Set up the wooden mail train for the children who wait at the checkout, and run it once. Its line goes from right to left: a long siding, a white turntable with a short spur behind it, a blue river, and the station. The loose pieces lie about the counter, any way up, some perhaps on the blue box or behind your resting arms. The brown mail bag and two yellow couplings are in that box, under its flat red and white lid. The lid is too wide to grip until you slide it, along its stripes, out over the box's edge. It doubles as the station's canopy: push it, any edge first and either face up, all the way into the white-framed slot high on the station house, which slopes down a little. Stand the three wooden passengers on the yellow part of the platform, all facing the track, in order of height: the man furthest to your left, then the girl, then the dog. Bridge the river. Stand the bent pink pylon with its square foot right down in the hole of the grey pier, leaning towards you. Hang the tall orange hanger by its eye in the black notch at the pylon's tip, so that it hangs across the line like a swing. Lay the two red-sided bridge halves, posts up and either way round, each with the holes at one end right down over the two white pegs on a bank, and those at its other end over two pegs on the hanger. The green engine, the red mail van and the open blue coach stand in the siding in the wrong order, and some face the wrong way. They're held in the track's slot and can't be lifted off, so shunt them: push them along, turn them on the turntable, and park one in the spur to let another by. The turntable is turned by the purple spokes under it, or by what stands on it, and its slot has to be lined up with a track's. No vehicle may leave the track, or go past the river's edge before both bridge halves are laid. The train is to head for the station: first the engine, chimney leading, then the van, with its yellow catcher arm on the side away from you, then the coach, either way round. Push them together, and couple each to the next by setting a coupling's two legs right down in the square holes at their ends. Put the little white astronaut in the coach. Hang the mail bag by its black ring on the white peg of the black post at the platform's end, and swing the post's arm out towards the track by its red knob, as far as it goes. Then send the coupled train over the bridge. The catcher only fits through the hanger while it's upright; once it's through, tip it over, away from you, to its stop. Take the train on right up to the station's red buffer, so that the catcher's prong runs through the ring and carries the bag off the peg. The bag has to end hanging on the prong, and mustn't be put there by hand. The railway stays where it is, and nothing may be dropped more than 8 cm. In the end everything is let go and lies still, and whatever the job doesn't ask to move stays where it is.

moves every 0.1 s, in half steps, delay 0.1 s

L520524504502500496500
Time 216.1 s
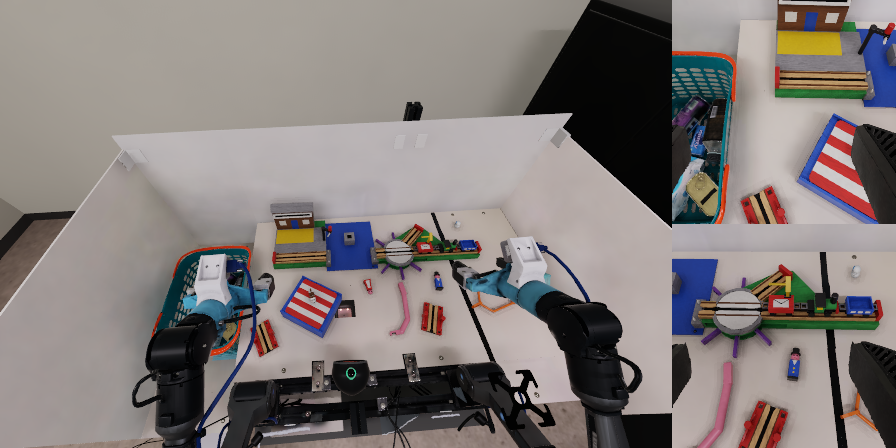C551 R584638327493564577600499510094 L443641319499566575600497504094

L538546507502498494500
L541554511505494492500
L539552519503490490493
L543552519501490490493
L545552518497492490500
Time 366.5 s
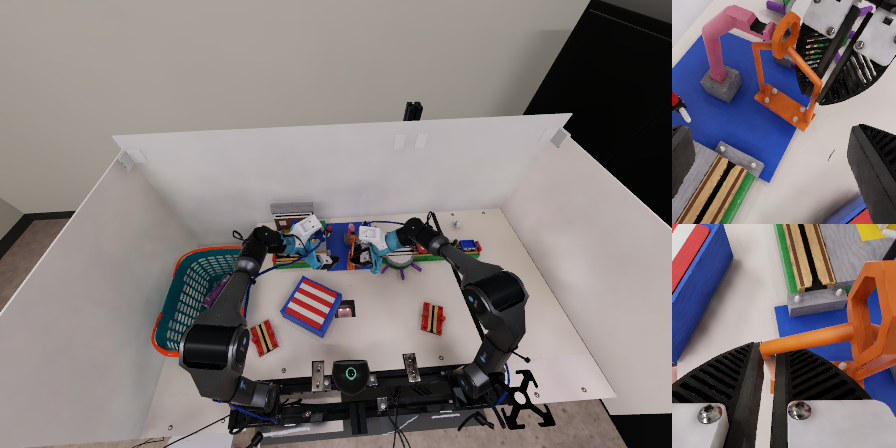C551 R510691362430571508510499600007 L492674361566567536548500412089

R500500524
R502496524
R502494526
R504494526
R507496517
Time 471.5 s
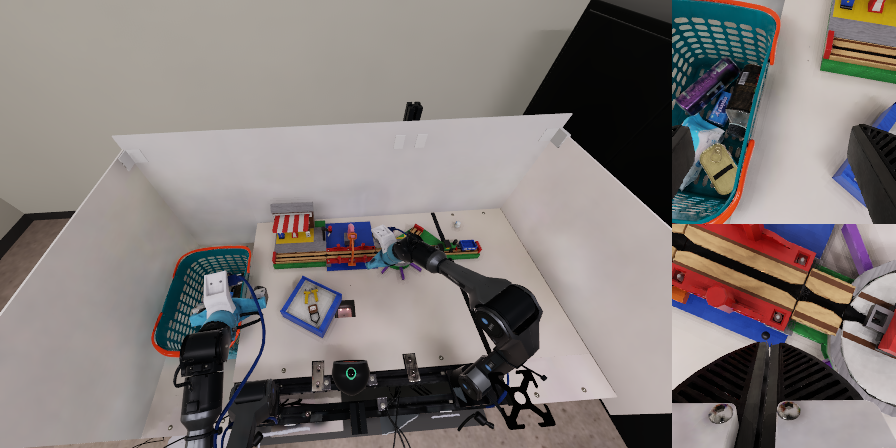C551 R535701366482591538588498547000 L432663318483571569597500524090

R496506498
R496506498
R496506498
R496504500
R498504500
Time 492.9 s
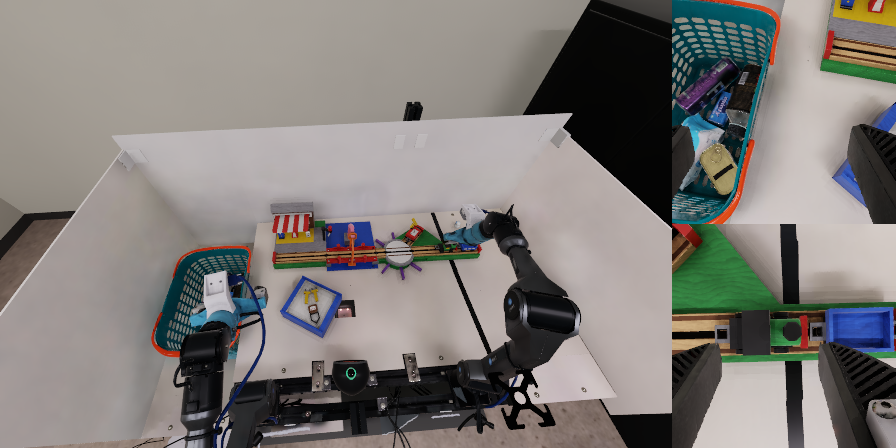C551 R604691379499591542600499505057 L432663318483571569597500524090

R494552522
R493546513
R493542511
R492532505
R492522499
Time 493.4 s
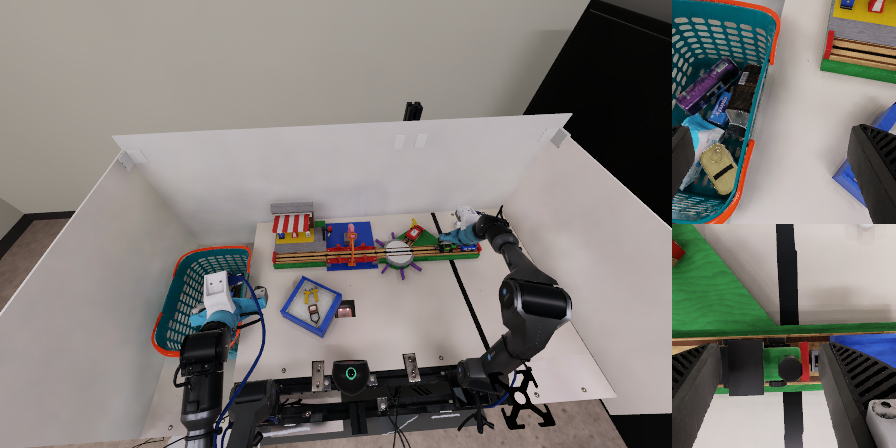C551 R604699384499590543600499505057 L432663318483571569597500524090

R492516497
R494514496
R482512495498498502500
R470512496
R448510494
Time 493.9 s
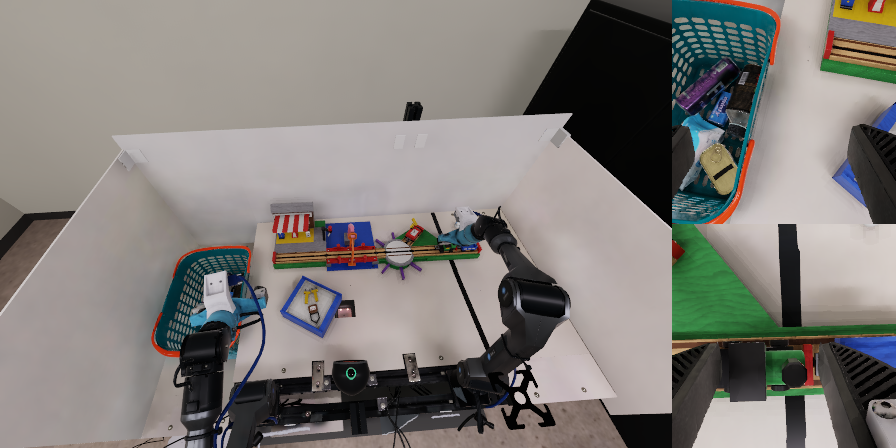C551 R602700384498590543600499506057 L432663318483571569597500524090

R432506495
R424504492
R422500492
R424498492500500500495
R424498492502500500495
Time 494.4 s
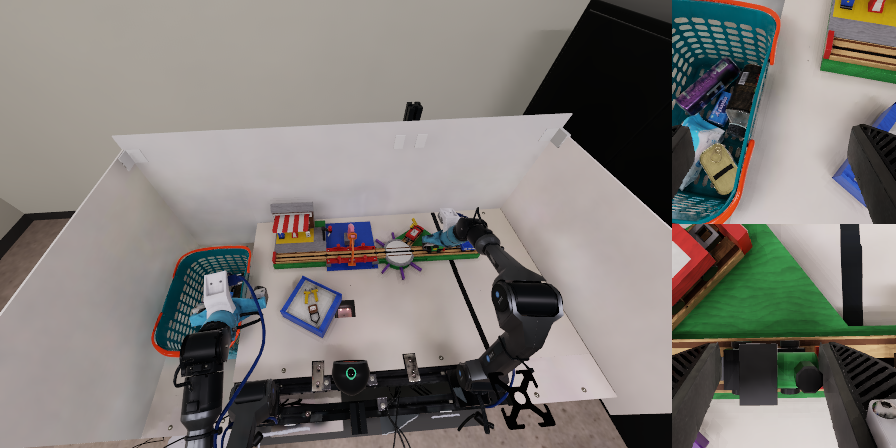C551 R588701383497591542600500506056 L432663318483571569597500524090

R424498492
R424498492
R426498492
R432498495
R452498496
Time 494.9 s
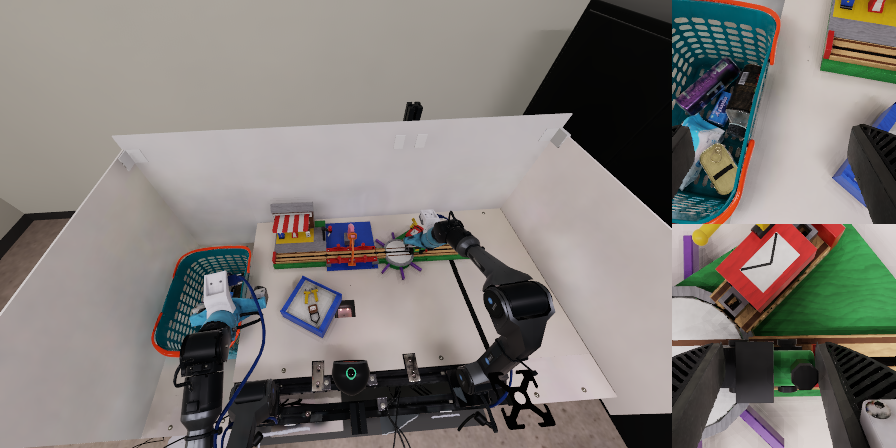C551 R571701382497590543600500507053 L432663318483571569597500524090

R462498499500502498495
R466502497498502498495
R468502497
R474504496
R480504494
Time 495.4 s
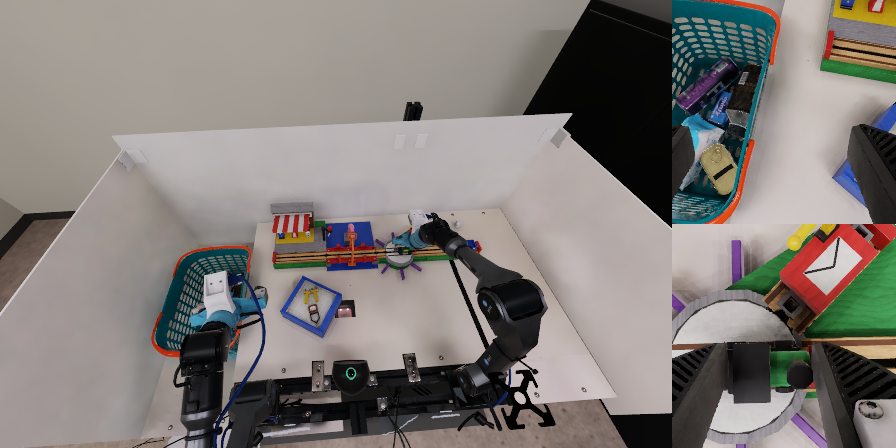C551 R563700382497590544600501506048 L432663318483571569597500524090

R484504495
R484504495
R486504495
R486502495
R488502495
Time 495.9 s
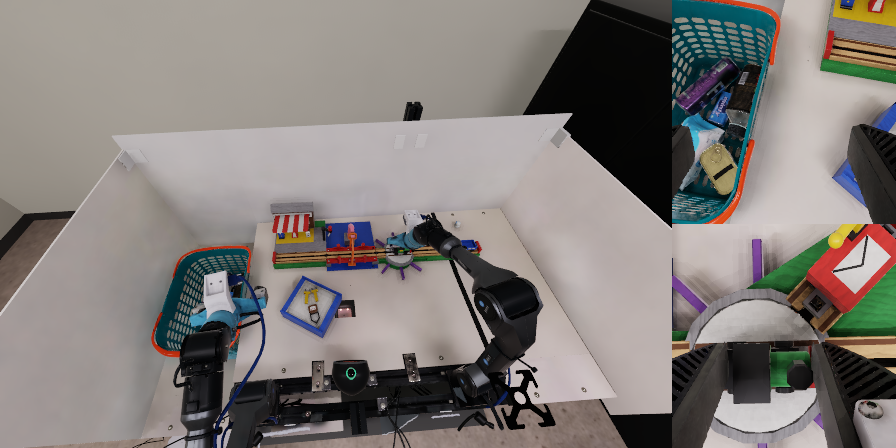C551 R559700382497590543600501506048 L432663318483571569597500524090

R494504498
R500504498
R504504496
R504502496
R504504496
R504504496
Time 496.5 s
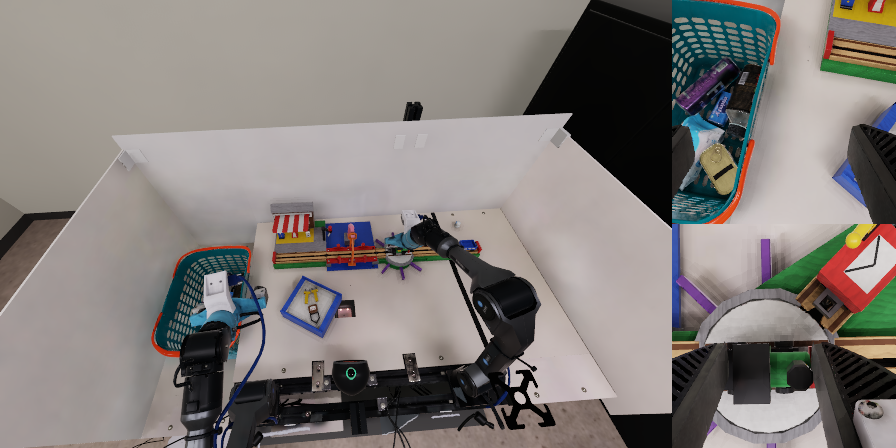C551 R558700381497590543600500506048 L432663318483571569597500524090

R502502496
hold
hold
hold
hold
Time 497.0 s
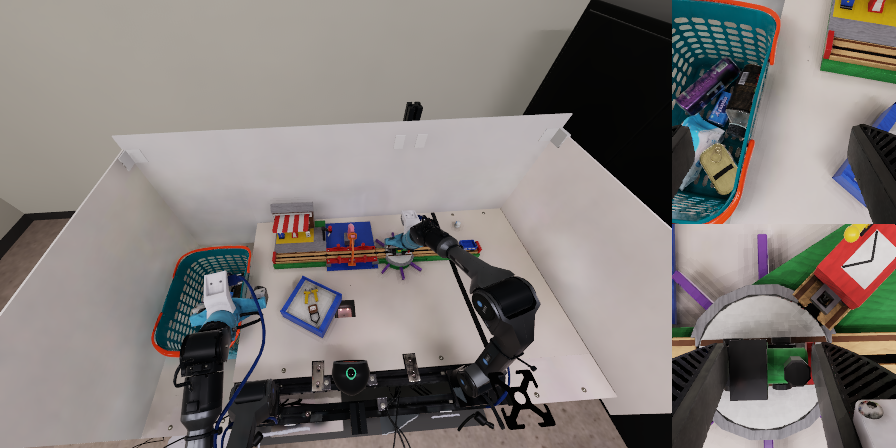C551 R558700381498591542600499506048 L432663318483571569597500524090

R506498500500500500506
R510494499500500500506
R509478491
R503462482
R518434471502508502492
R535414465502518502492
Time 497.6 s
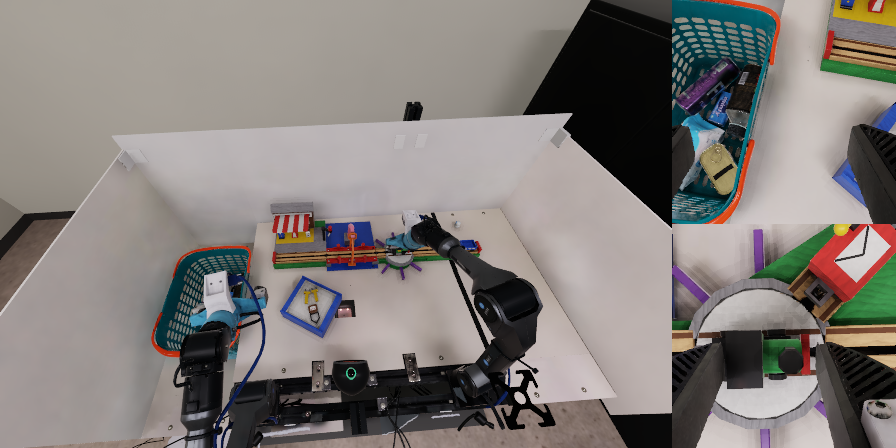C551 R559697379500591542600498505051 L432663318483571569597500524090

R557424464502532502478
R571444463502540502482
R558470476502532502490
R554510478500528502483
R552544478498526500484
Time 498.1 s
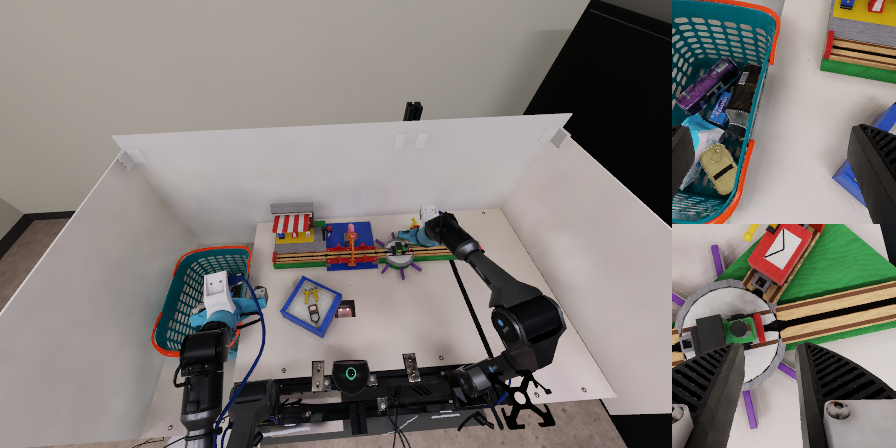C551 R569686373507590542599500485022 L432663318483571569597500524090

R552556478498528500491
R541550487502524502485
R531540494504518502486
R522532498506512502500
R518528497504510500500
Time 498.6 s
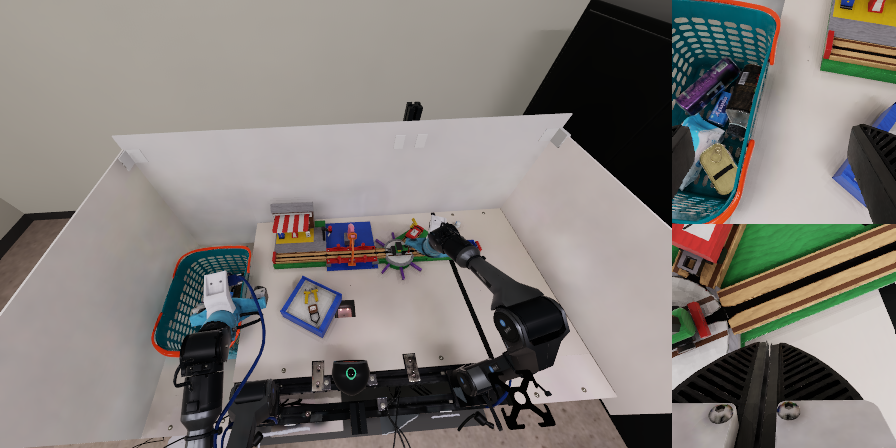C551 R577696369514591539595498469000 L432663318483571569597500524090

R514524499504508500500
R514520499502506502500
R512520499502504502500
R512522497502504500500
R510524497500504500500
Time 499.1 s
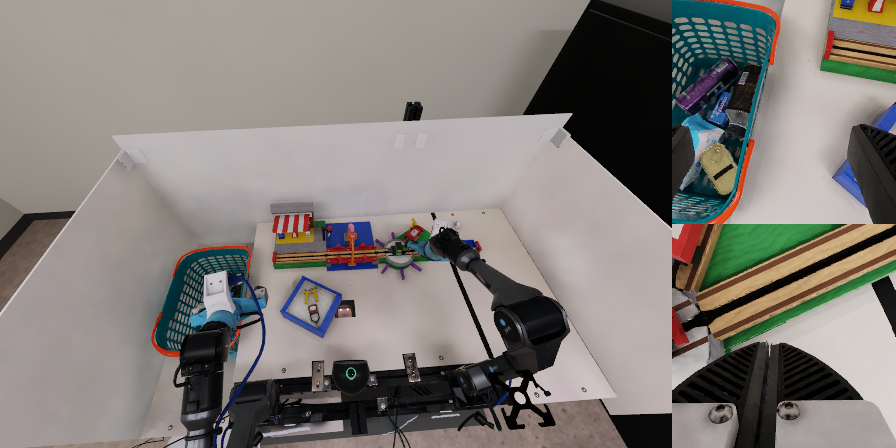C551 R579699369515591539594499465000 L432663318483571569597500524090

R510522497500506500500
R508516499
R506512498
R504508500
R504508500
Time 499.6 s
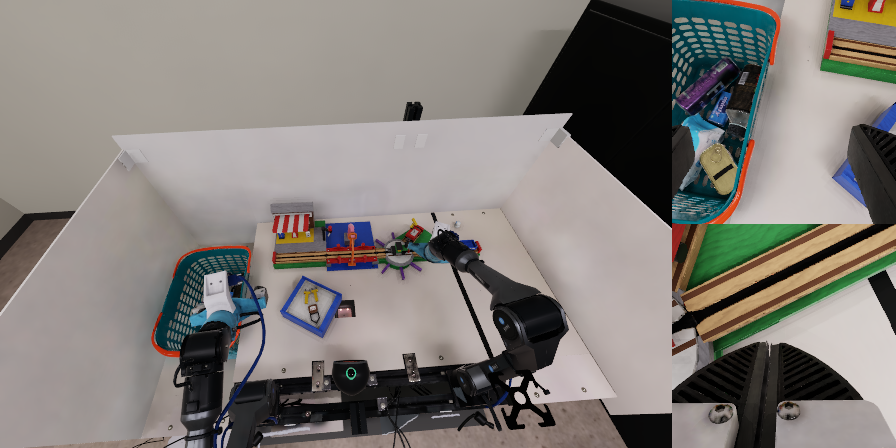C551 R580701368517590539593499463000 L432664318483571569597500524090

R504508498
R502506498
R502506498
hold
hold
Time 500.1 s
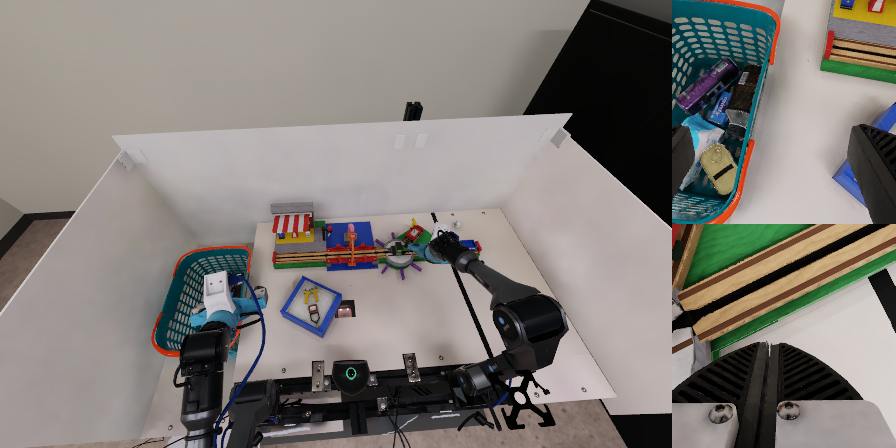C551 R580702368517591539593499463000 L432664318483571569597500524090

hold
hold
R498522500
R496546500
R496562502
R496568502500498502500
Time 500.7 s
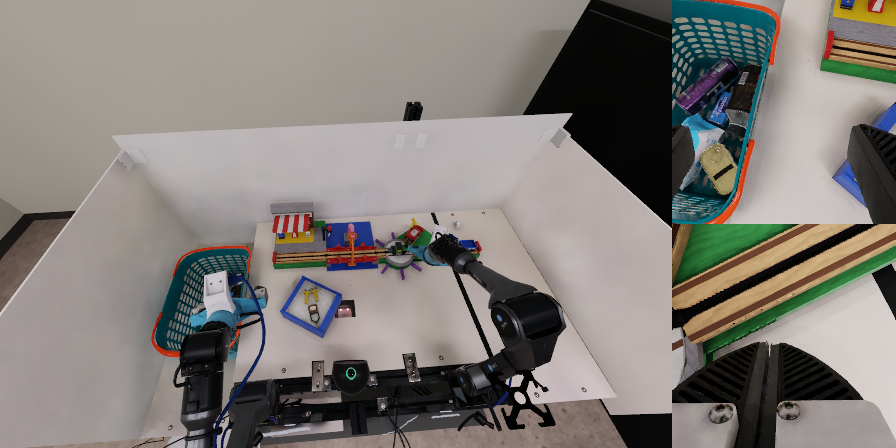C551 R581708368517591539593499462000 L432664318483571569597500524090

R490542495
R483518489
R470502476
R455498464
R443494461
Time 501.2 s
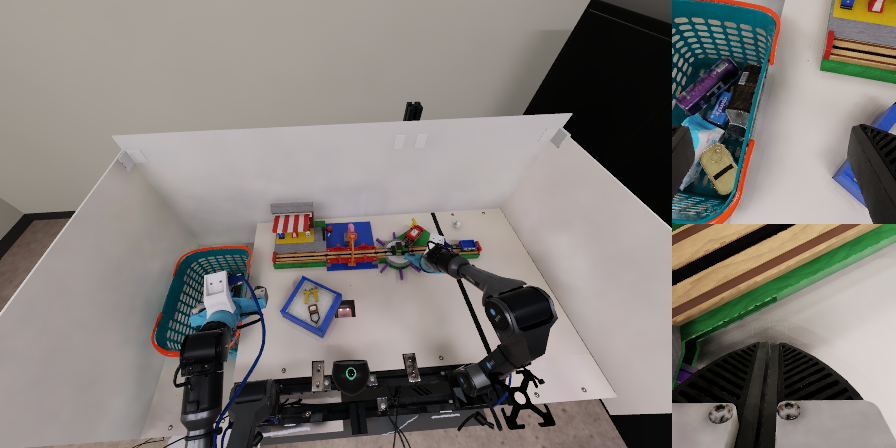C551 R578714365516591539593499463000 L432664318483571569597500524090

R439494461
R438494467
R436494473
R435494483
R432494493
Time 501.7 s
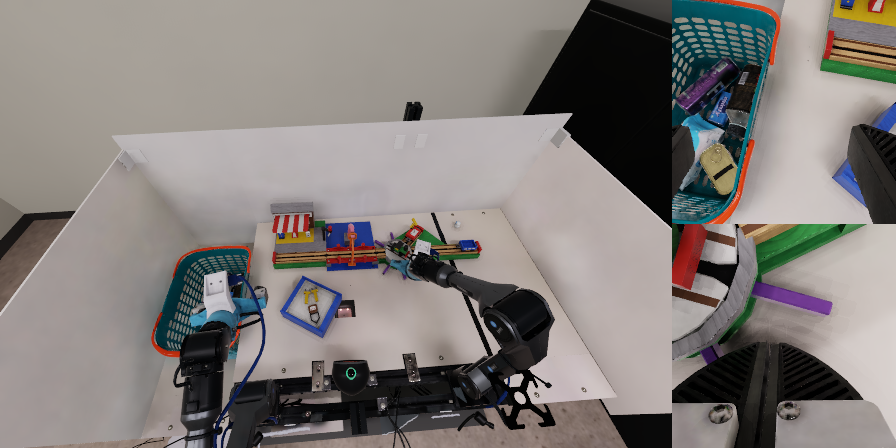C551 R563714359515590540593501464000 L432664318483571569597500524090

R431496505
R433496511
R447494512
R459494509
R470496504
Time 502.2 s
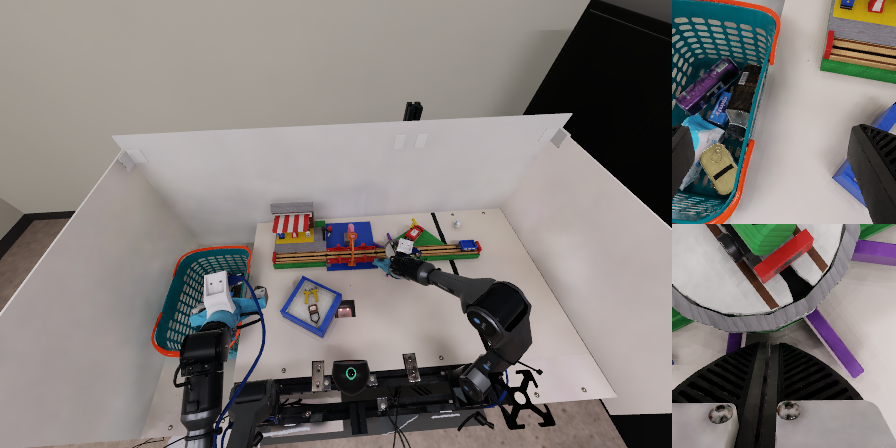C551 R551714362515590541593501464000 L432664318483571569597500524090

R476496498
R478496496
R478496496
R492468495
R509442491
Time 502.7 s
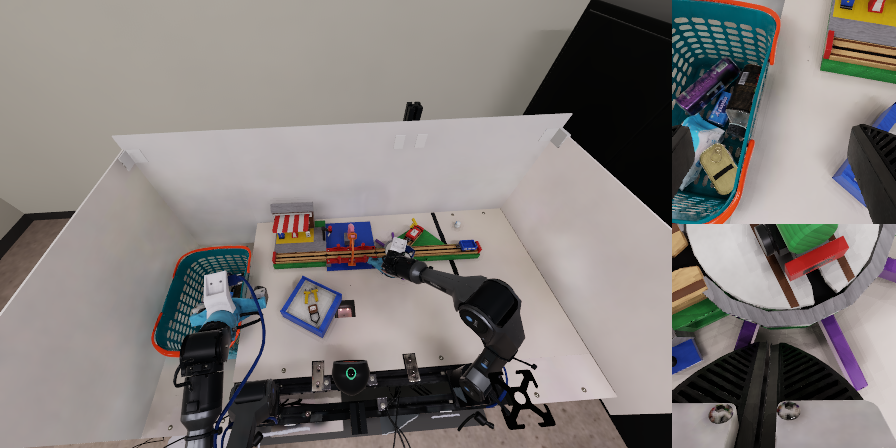C551 R547713362516590541593500464000 L432664318483571569597500524090

R542446497
R566460505
R581478510
R586492509
R581496512
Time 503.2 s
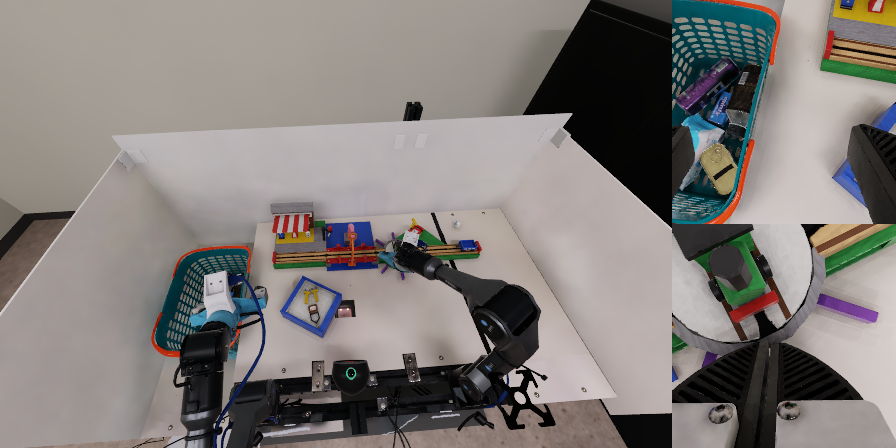C551 R560707364518590539593498462000 L432664318483571569597500524090

R577494516
R577496518
R577496518
R573498516
R547524512
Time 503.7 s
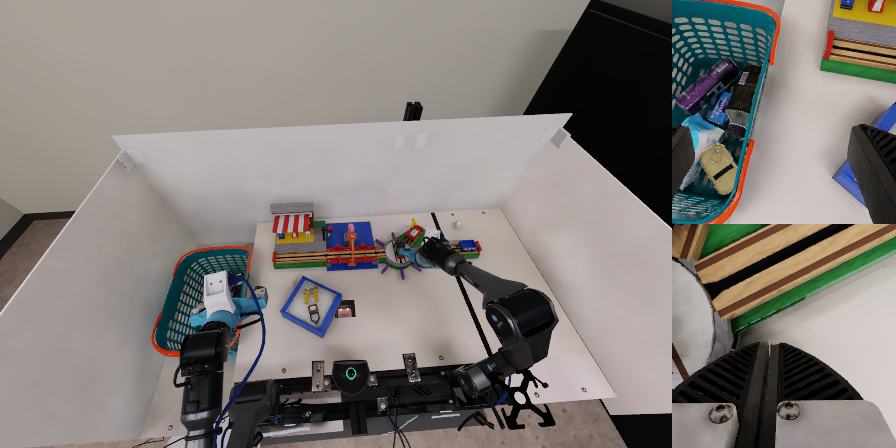C551 R578707367517591538593498462000 L432664318483571569597500524090

R526550506
R498542496
R483524489
R468506475
R453500466
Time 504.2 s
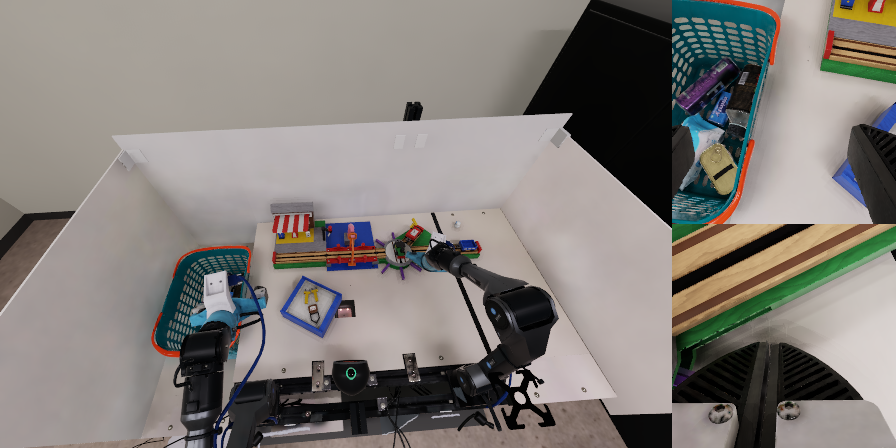C551 R579714366516591539593499463000 L432664318483571569597500524090

R443496461
R439494461
R438494467
R438494471
R437494481
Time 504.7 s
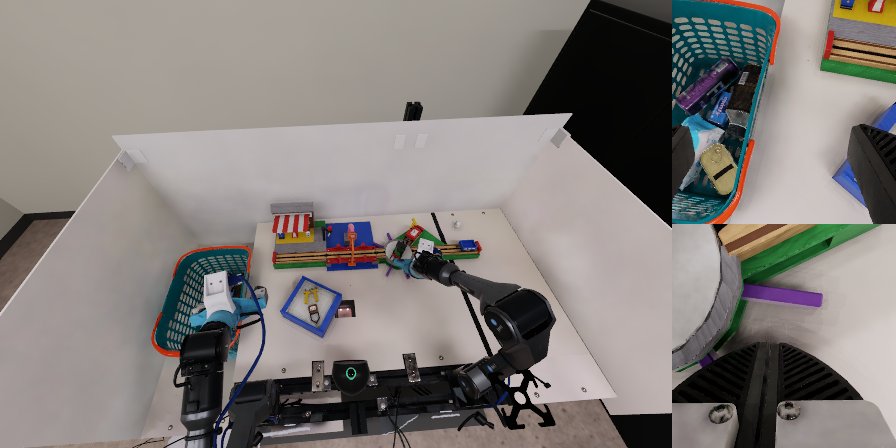C551 R566714360515590540593501464000 L432664318483571569597500524090

R434494493
R456496499
R460496503
R461496507
R459494509
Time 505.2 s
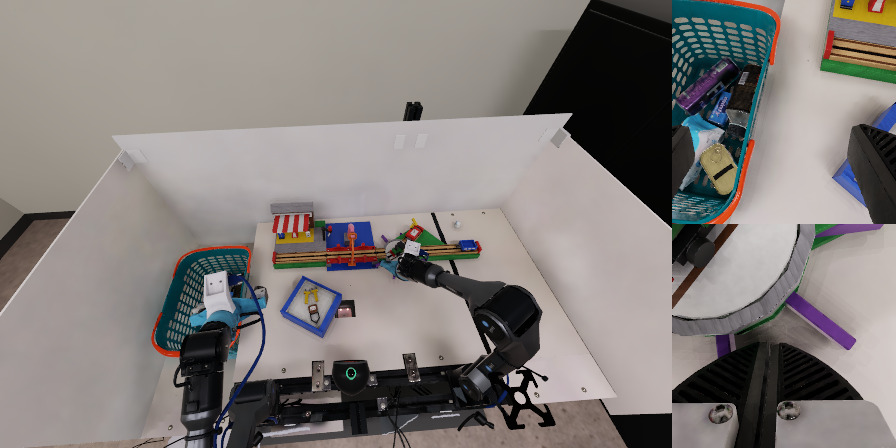C551 R556714360515590540593501464000 L432664318483571569597500524090

R473494506
R478496502
R480496502
R478496502
R480496500
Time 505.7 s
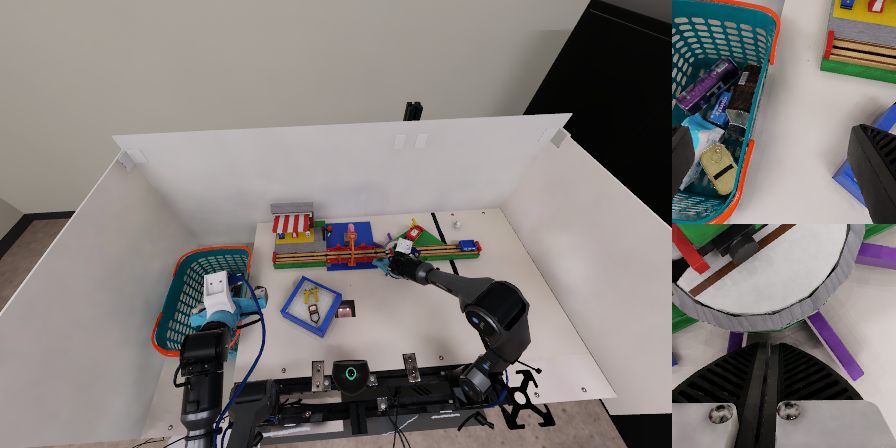C551 R551714362516590541593500464000 L432664318483571569597500524090

R480496498
R484496497
R484496497
R482496497
R486496497
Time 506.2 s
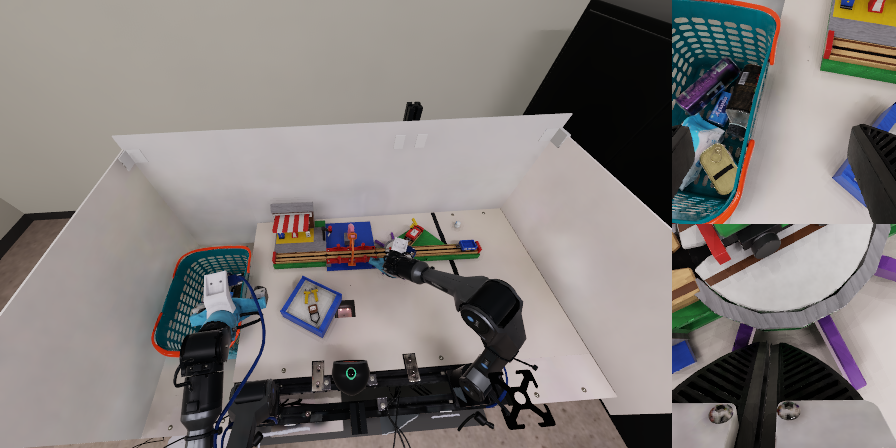C551 R548714362516590541593500464000 L432664318483571569597500524090

R490496497
R494498496
R494496496
R494496496
R496496496
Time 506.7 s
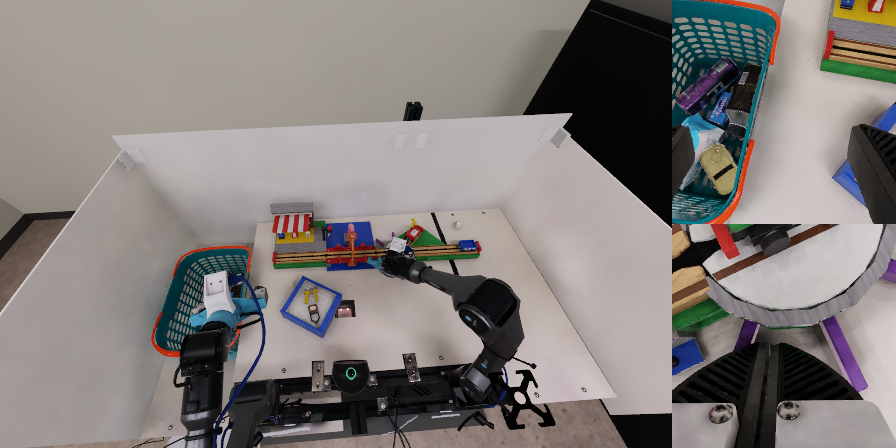C551 R547714363516590541593500464000 L432664318483571569597500524090

R498498496
hold
hold
hold
hold
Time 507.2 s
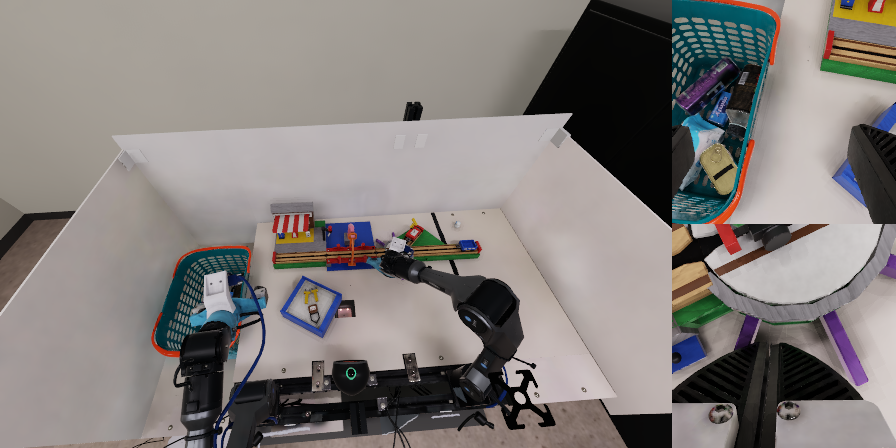C551 R547713362516590540593500463000 L432664318483571569597500524090

hold
R504472498
R512442495
R518420503504492500520
R519408514510484501520
R522414524512476499536
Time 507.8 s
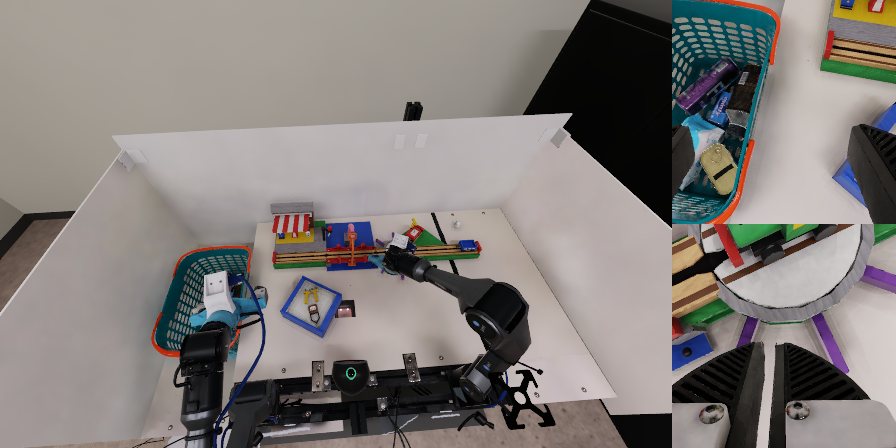C551 R548704362515590541594500466018 L432664318483571569597500524090

R524420530514472497524
R527432536516466495527
R529440542518460495516
R521460540516464497509
R512480531514472499500
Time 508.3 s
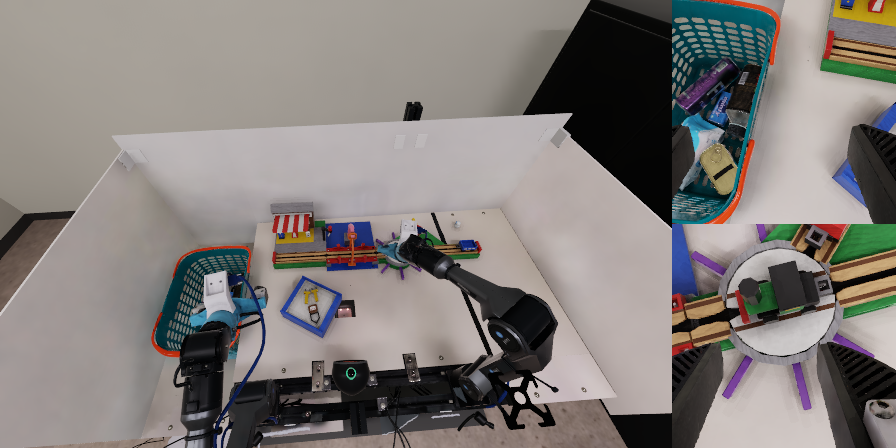C551 R554691369507585551599499487056 L432664318483571569597500524090

R506494523510478499500
R507496519510480501500
R507494519510482501500
R507492519510484501500
R503492512508488501500
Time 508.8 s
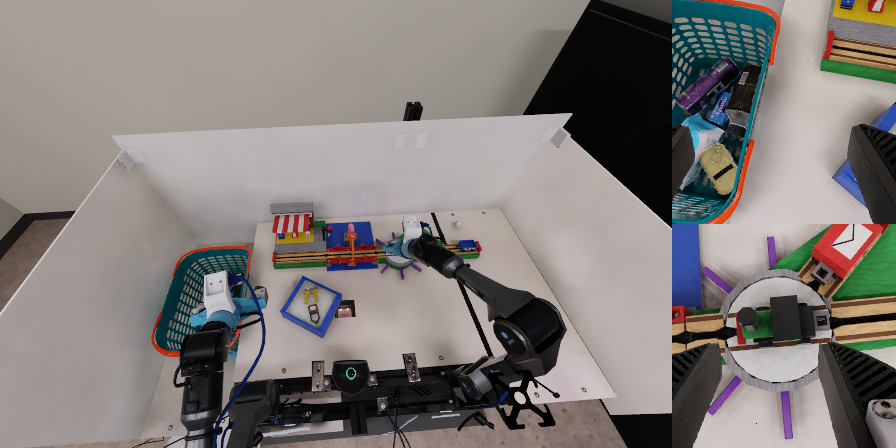C551 R555691372502583555600498500057 L432664318483571569597500524090

R499492508508492503500
R500492504506496502500
R500492504506498502500
R500492504
R500492504
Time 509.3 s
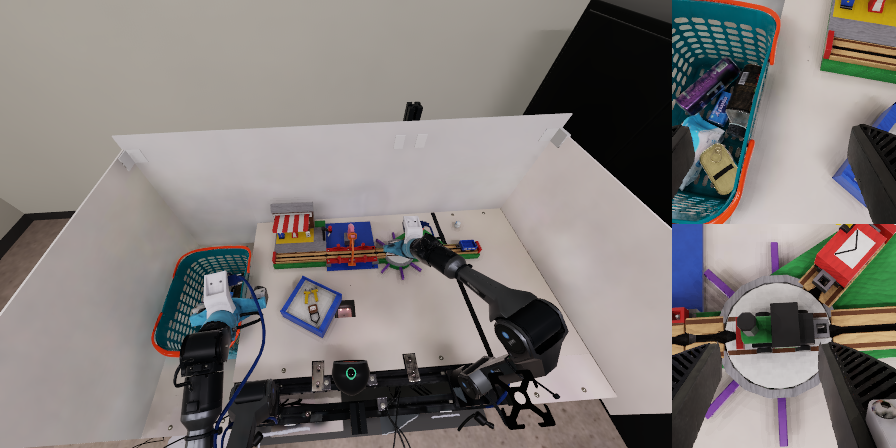C551 R555691373500583556600498502057 L432664318483571569597500524090

R500492504
R502494504
R502498502
hold
hold
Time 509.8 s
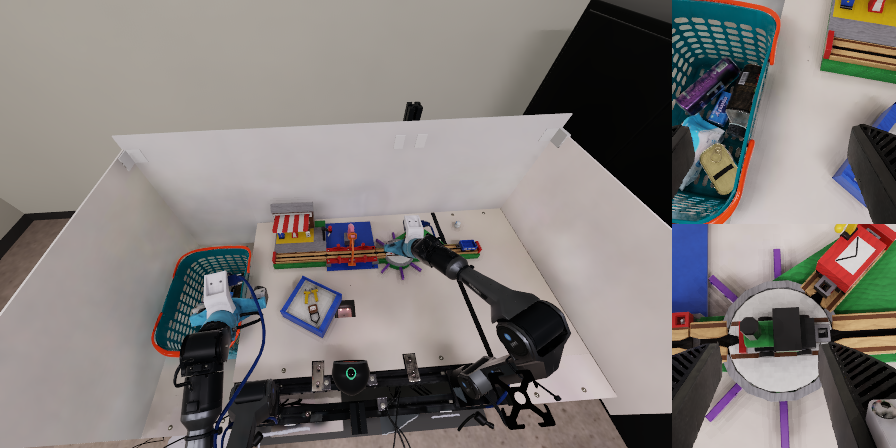C551 R555690373499582558600499503057 L432664318483571569597500524090

hold
hold
R499522518
R497544534
R497550536
R498546530
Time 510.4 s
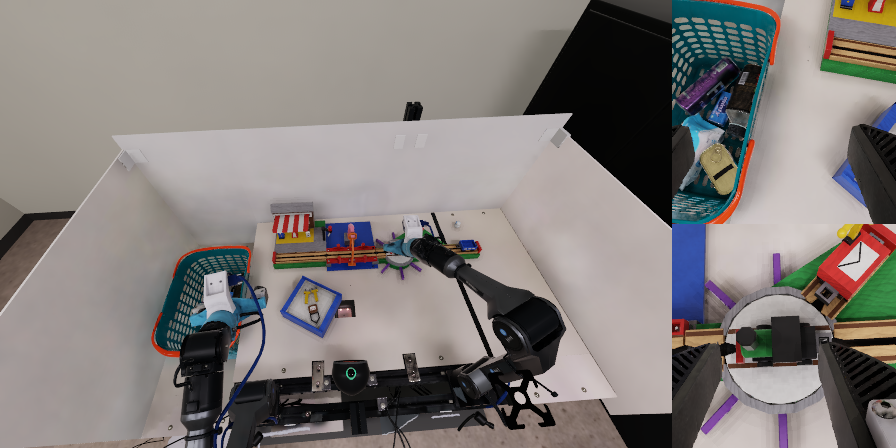C551 R555695377499581558600499503057 L432664318483571569597500524090

R498534524
R496530522
R497522516
R497512512
R497504508
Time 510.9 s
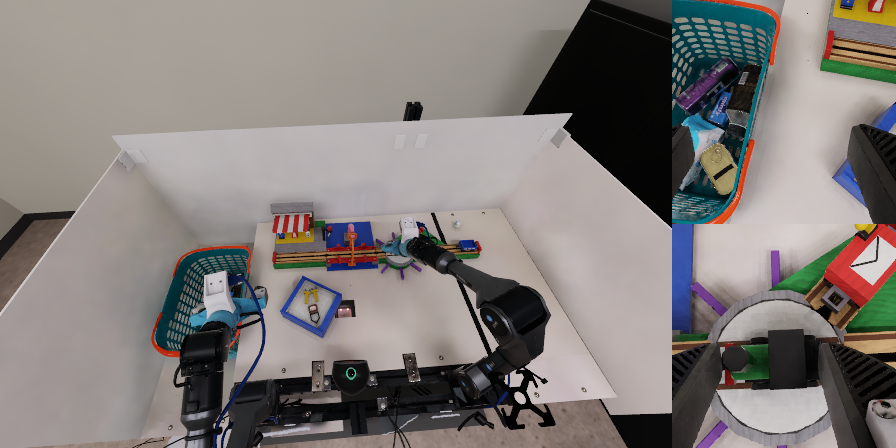C551 R555700380499582558600499503057 L432664318483571569597500524090

R498502506
R484502505
R472502504500498502500
R450502500
R432500497
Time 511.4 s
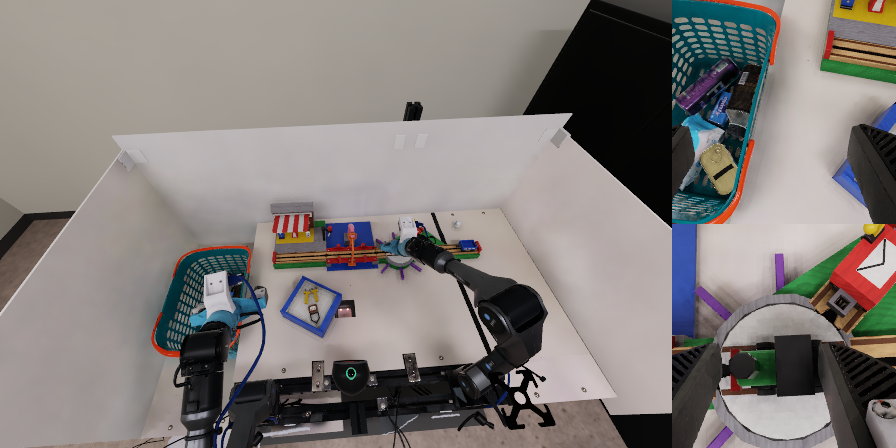C551 R552700381498581558600500503057 L432664318483571569597500524090

R422500496498500500494
R428502494498502498494
R450504494
R460506495
R466504495
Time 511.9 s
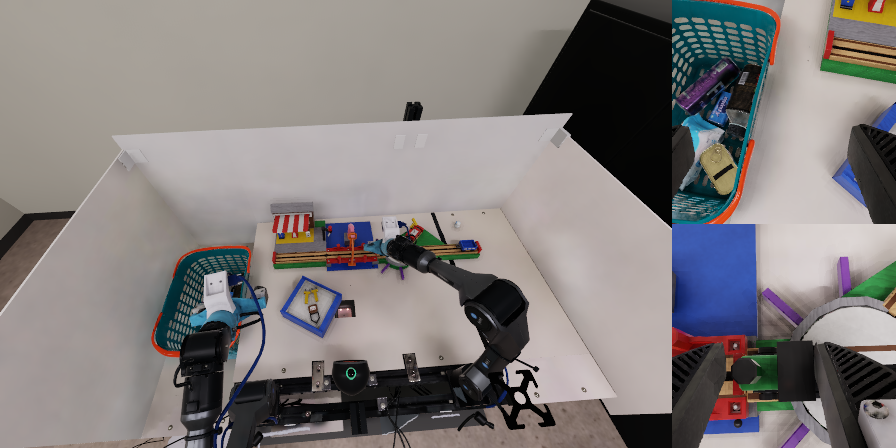C551 R539700381498581559600500504052 L432664318483571569597500524090

R466504495
R472504494
R476504494
R480504494
R482504497
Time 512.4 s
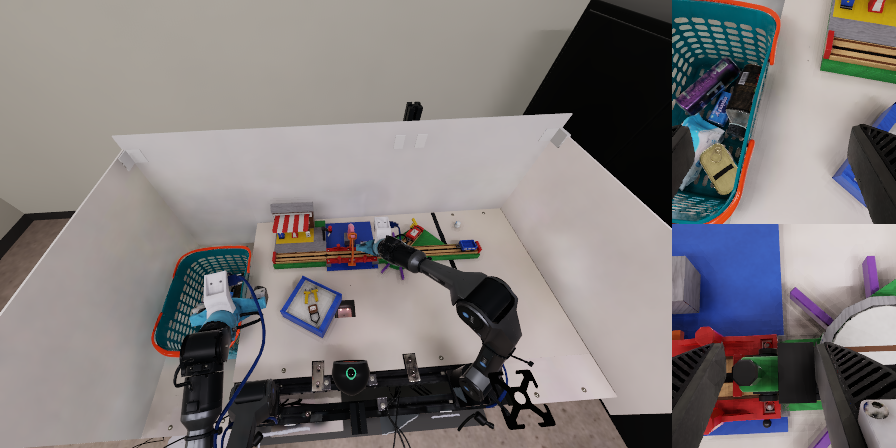C551 R533700380498581559600500503052 L432664318483571569597500524090

R482504497
R482504495
R484504495
R490504495
R496504496
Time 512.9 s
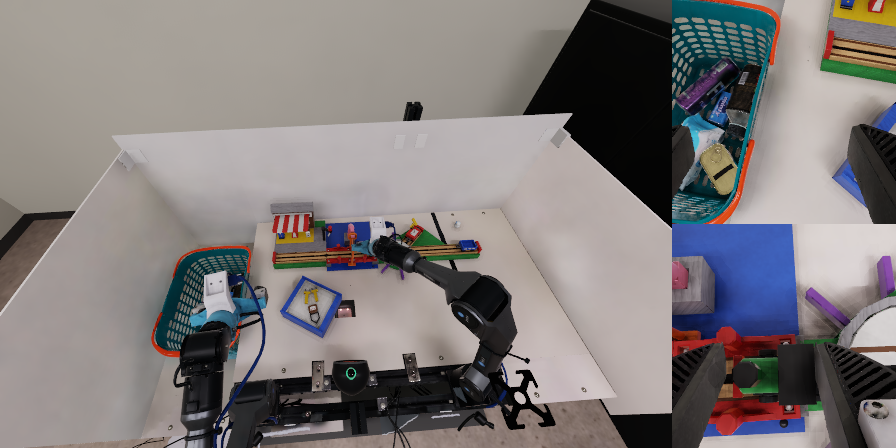C551 R530700380498581559600500503052 L432664318483571569597500524090

R498504496
R500504496
R500504496
hold
hold
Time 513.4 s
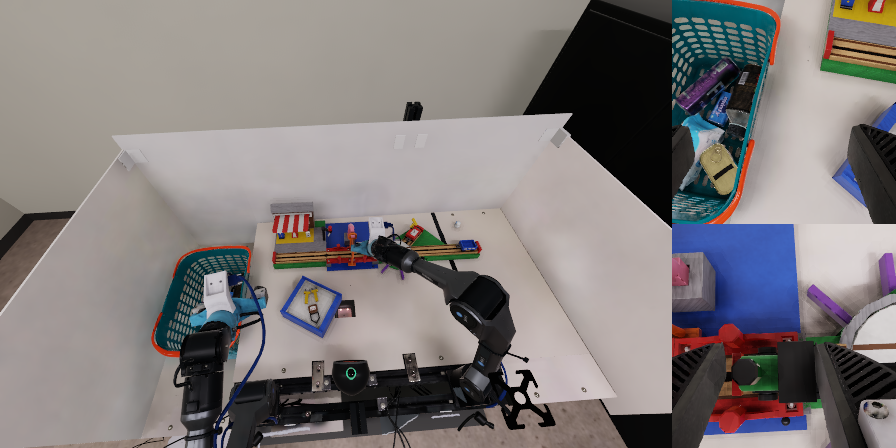C551 R529700380499581558600499503052 L432664318483571569597500524090

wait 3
R504496498
R510494499
R509482487
R506470476
R520464455496508502495
R529466438492514503495
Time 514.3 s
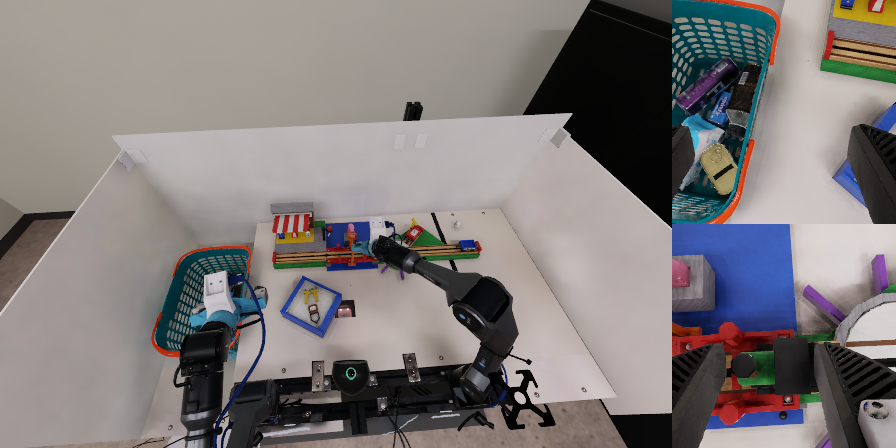C551 R530696378500581559600499502049 L432664318483571569597500524090

R550492432486524503482
R563516435484532505484
R554524450486528503491
R552528452486528503483
R550526454488526503484
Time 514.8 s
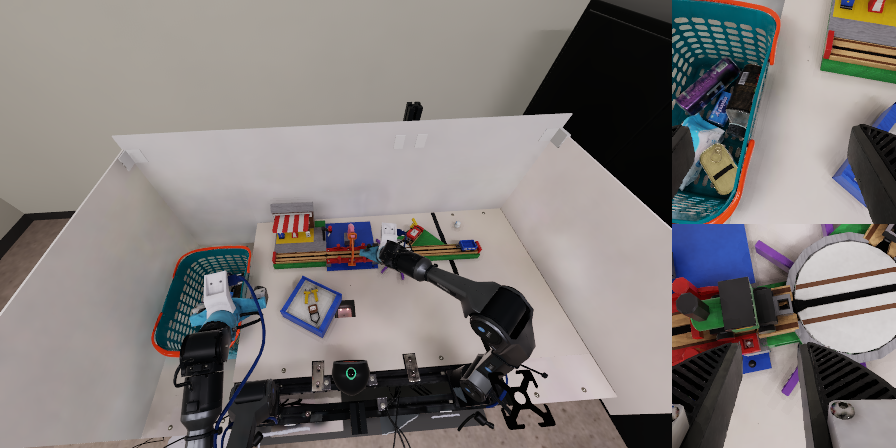C551 R539697367508585551599500485025 L432664318483571569597500524090

R550524456488526505491
R537516469492520503500
R532514472492518503484
R530512474492516503484
R530514474492514501500
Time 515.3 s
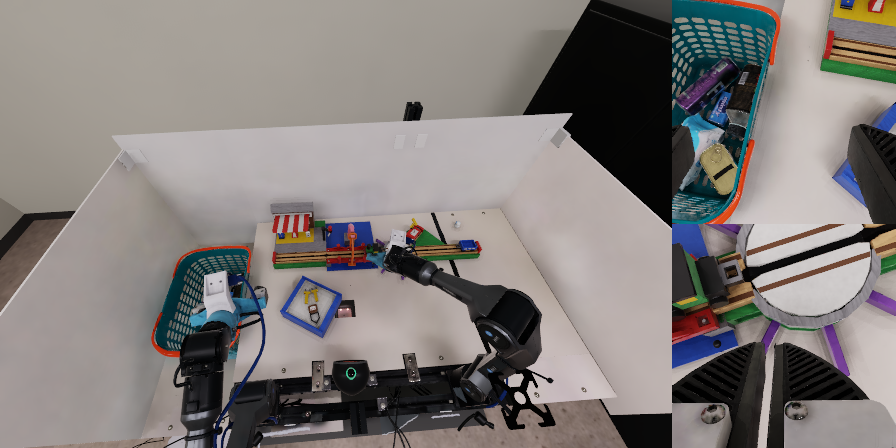C551 R545700361512588546596501473000 L432664318483571569597500524090

R528512476494514502500
R526512478494512502500
R524510480494510502500
R524510480494510502500
R522510480494510502500
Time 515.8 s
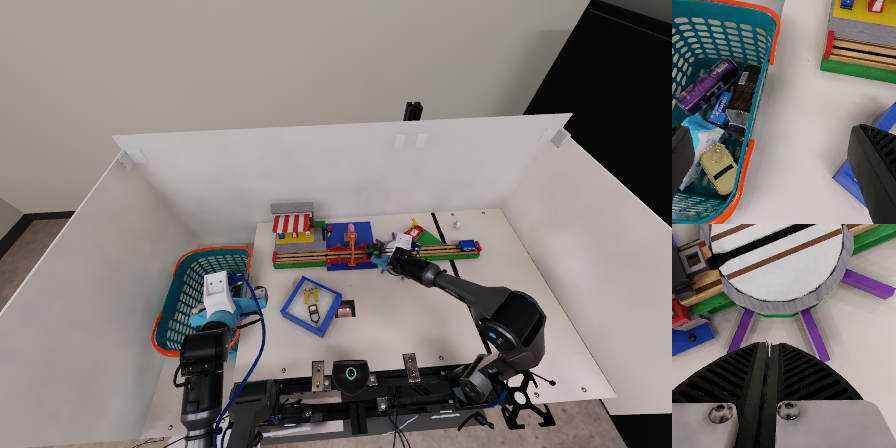C551 R549701358515589543595500467000 L432664318483571569597500524090

R520508481496510502500
R515506485496508502500
R513504489496506502500
R511504491
R511502493
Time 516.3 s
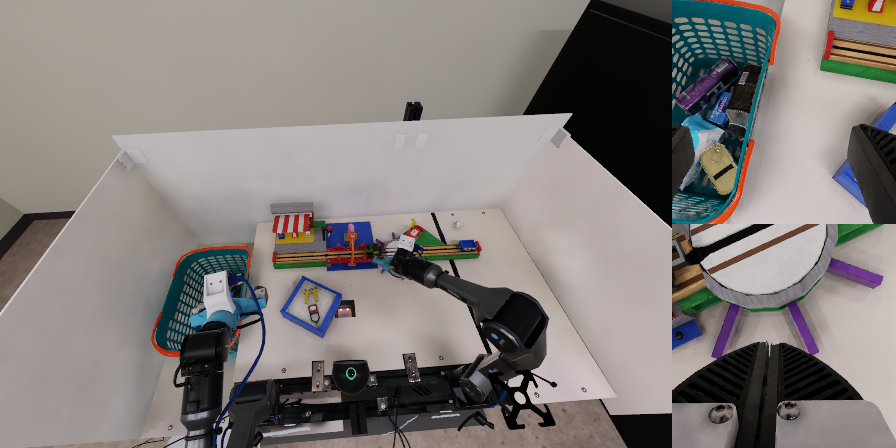C551 R550702356515590541593500464000 L432664318483571569597500524090

R509502493
R509502493
R507502492
R504502494
R502502498
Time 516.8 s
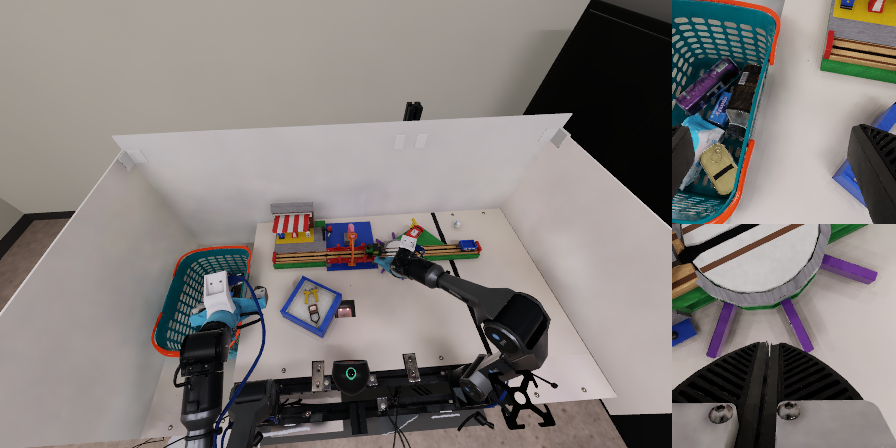C551 R551702356516590540593500463000 L432664318483571569597500524090

hold
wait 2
R498524498
R498548496
R496566498
R492574505
